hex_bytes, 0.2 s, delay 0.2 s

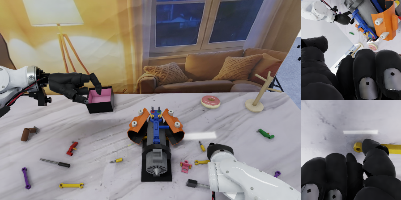R 255 682 337, 1 100 1, -66 2 -75, 27, tips -56 -112 190, -45 -148 201, -50 -116 104, -25 -109 113, -14 -106 108. L -193 375 400, 80 36 -48, 44 20 88, 42, tips -27 111 211, -14 155 213, -23 116 122, -2 109 119, 11 106 111. Camera 703, -1 70 71, 100 2 0

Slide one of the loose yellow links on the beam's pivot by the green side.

7FD805837800800800B0B800800800800800800800800800800800800800800800800800800800800800879800800800800800800800800800800800800800800800
